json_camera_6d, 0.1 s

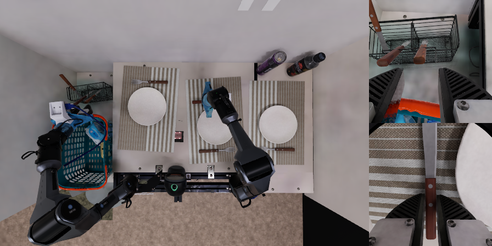R 103 -113 740, -6 -9 99, 6 99 9, 14. L -489 -72 675, -10 -62 78, 99 -9 6, 37. Camera 761, 1 -2 -100
{"right": {"position": [0.103, -0.113, 0.740], "rotation": [0.997, -0.061, 0.053, 0.055, 0.994, 0.094], "gripper": 0.014}, "left": {"position": [-0.489, -0.072, 0.675], "rotation": [-0.033, -0.781, -0.623, 0.994, -0.088, 0.058], "gripper": 0.037}}

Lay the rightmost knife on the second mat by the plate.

{"right": {"position": [0.104, -0.117, 0.747], "rotation": [0.999, -0.045, 0.015, 0.043, 0.993, 0.107], "gripper": 0.009}, "left": {"position": [-0.496, -0.074, 0.677], "rotation": [-0.034, -0.777, -0.628, 0.994, -0.093, 0.061], "gripper": 0.038}}
